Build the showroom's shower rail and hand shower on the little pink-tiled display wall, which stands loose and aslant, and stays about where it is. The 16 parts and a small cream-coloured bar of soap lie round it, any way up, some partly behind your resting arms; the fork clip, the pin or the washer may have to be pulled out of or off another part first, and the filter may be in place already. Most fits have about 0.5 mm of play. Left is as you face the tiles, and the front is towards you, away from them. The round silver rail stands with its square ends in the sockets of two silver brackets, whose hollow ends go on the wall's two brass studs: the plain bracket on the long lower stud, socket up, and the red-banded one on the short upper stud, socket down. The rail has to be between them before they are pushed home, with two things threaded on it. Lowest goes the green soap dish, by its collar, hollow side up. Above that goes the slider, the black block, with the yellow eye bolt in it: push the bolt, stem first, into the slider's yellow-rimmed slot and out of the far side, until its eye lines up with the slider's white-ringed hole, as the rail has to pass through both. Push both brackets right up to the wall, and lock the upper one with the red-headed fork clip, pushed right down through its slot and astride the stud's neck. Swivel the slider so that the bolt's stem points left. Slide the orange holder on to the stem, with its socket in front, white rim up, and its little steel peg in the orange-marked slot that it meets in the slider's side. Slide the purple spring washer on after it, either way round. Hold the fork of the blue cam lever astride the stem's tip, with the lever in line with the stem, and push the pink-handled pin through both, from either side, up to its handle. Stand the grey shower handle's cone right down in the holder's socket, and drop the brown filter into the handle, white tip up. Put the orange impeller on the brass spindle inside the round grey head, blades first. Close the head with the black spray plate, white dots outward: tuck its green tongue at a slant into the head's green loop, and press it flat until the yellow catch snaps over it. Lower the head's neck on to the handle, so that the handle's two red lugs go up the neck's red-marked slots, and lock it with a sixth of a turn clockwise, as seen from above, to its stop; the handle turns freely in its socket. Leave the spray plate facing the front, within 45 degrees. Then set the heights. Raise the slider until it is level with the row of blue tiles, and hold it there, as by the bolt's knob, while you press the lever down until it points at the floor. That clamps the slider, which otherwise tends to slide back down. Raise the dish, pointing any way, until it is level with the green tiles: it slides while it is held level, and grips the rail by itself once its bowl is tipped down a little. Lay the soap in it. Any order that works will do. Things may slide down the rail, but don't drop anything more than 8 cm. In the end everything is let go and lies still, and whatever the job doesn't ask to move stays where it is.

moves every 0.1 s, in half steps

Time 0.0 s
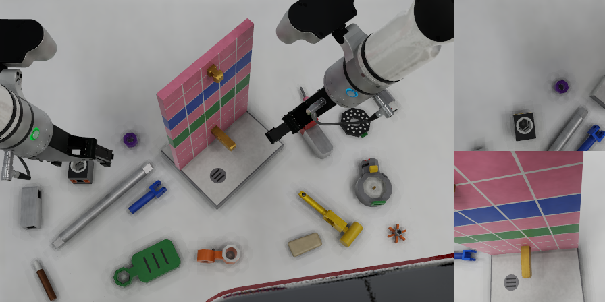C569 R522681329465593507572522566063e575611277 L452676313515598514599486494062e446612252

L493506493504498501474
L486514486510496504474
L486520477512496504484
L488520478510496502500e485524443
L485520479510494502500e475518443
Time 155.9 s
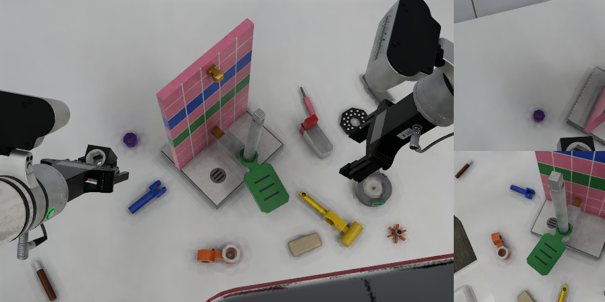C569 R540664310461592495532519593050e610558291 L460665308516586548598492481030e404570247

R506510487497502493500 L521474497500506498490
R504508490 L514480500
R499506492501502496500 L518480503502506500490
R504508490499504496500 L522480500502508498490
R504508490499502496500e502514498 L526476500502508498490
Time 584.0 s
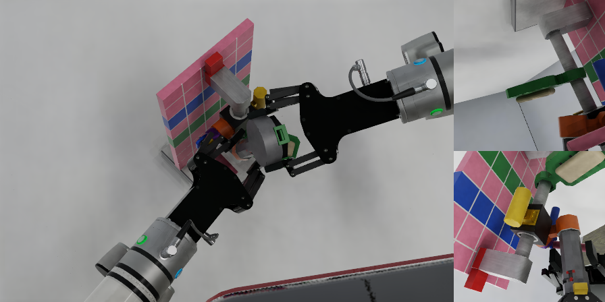C569 R510642306409537481531531410054e602608272 L508657312558519579428467561034e433616207

L503502505
L503502505
L504502503
hold
hold
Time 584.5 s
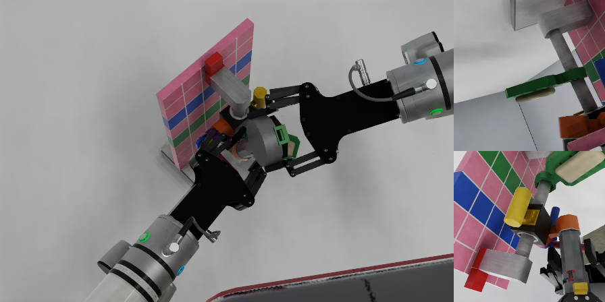C569 R510642306409537481531531410054e602608272 L509657312558519579428467561034e433617208

hold
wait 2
L500502500500498500466
L500500500500498500466
L500500500500500500478
L500500500500500500479
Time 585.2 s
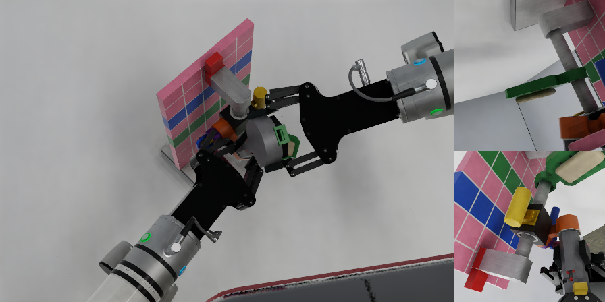C569 R510642306409537481531532410054e602608271 L509657313557519580427467560022e434617207

L500500500500500500479
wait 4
R500500502497516504490
R500500502494530509490
R502500502492538511490
R500500502490538511490
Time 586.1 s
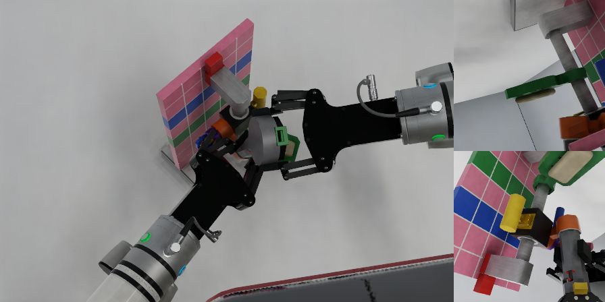C569 R509642307405531499511528405054e604614257 L509657313557519580427467560022e434617207

R500500502492538511490
R502500502492538511490
R502500502492538511490
R502500502492538511490
R502500502490538511490
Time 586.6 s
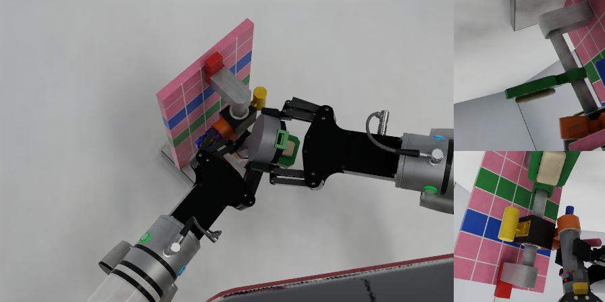C569 R509642307407524528477521405054e601619233 L509657313557519580427467560022e434617207

R502500502490538511490
R502500502492536509490e474492416
R502500502492534509490e480486426
R504500503492530509490
R504500503492528509490
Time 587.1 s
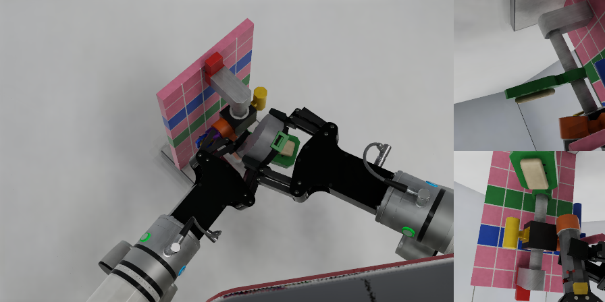C569 R509641308417519552449512415054e593618214 L509657313557519580427467560022e434617207

R504500503495524507490
R502500502495522505490e496484465
R502500502495518505490e512484478
R504502499495516503490
R504502499497512504490
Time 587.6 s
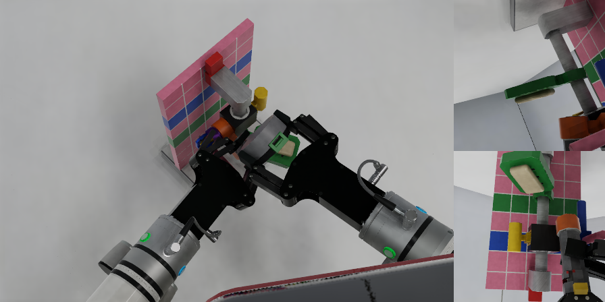C569 R510641308426518565435506424054e589615205 L509657313557519580427467560022e434617207

R504500501498510502490e508492491
R502500500498506502490e518496501
hold
hold
hold
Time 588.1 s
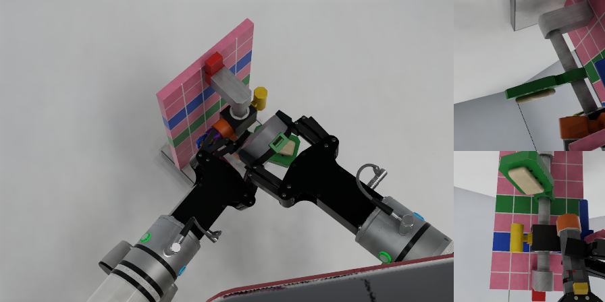C569 R510641308428517567433505426054e590614204 L509657313557519580427467560022e434617207

hold
R500500500498506502490
R500500500497510504490
R500500500500500500490
R500500500500500500490
hold
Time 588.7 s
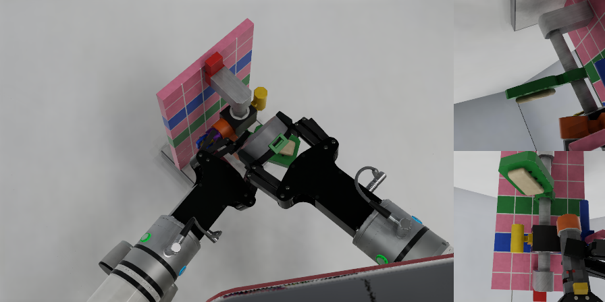C569 R510641308430518569431505428054e588613203 L509657312557519580427467560022e434617207

hold
hold
R500500500498506502490
R502500502495512505490
R502500502495510503490
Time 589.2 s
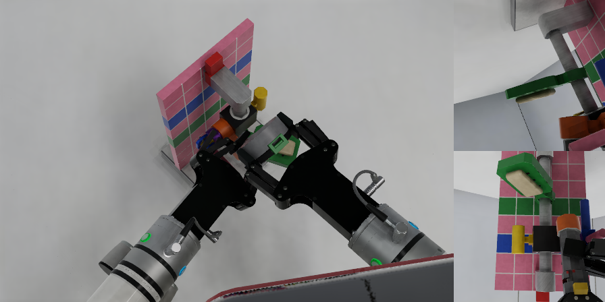C569 R510641308433518572428503431054e585612201 L509657312557519580427467560022e434617207

R500500500500500500490
R500500500500500500490
hold
hold
hold
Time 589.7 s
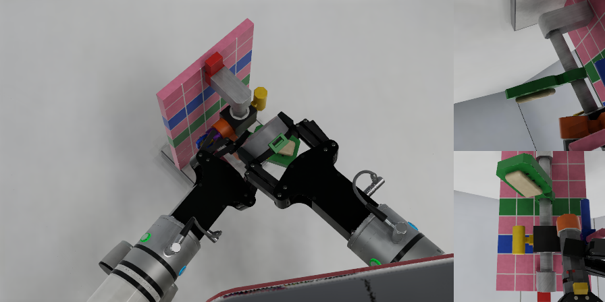C569 R510641308433518572427502432054e585612200 L509657312557519580427467560022e434617207

hold
R500500500500500500514 L500500500500500500514
R500500500500500500509 L500500500500500500512
R500500500500500500508 L500500500500500500510
hold
